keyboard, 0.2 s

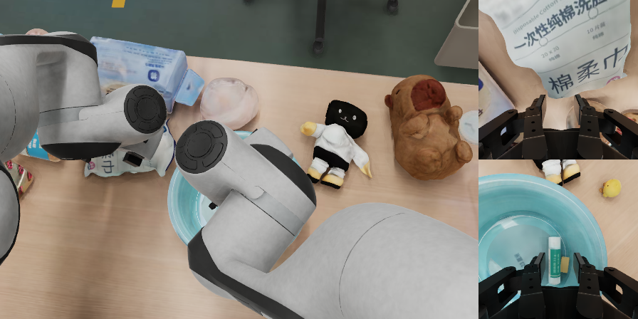R 41 914 172, 26 96 -4, 65 -21 -73, 36. L -295 985 335, -50 85 19, -36 -1 -93, 36. Camera 1020, 0 96 27, 100 0 0

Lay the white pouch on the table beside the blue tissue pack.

R> d3 f20 q1 L> d9 r26 s3 z14
